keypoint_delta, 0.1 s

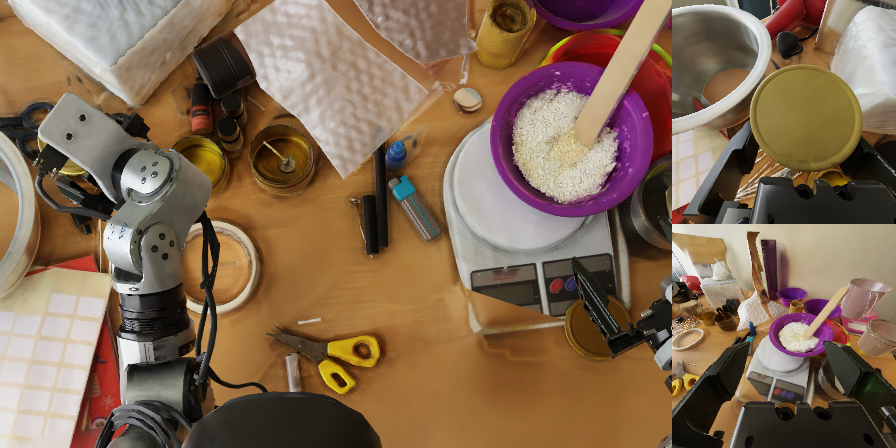R 252 775 143, -40 30 86, 91 2 41, 82. L -251 866 258, -64 65 41, 55 2 84, 65. Camera 954, 0 98 21, 100 0 0

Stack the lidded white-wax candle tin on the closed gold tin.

R500500500 L500500500478499466523500535
